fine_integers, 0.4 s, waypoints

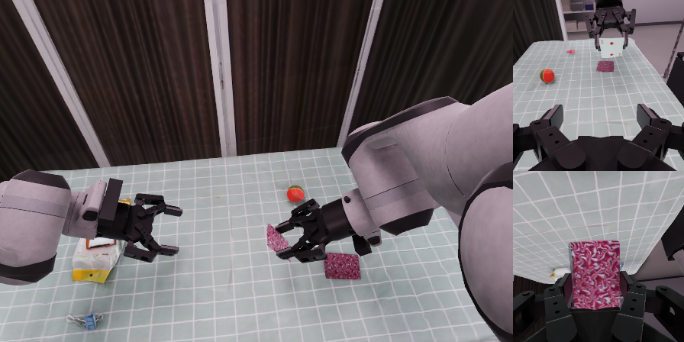R 381 -105 156, 0 82 -57, -100 5 6, 53. L 411 123 163, 2 -91 -42, -100 0 -4, 85. Camera 9 -36 809, 66 -2 -75, -4 -100 -1
38098,-10509,15598,-15800,17149,8941,5259,41145,12258,16336,15145,-15477,10066,8479

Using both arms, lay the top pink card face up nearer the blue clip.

38158,-5220,19069,-13678,13763,11258,4242,38126,7557,17605,12833,-12410,12042,7963
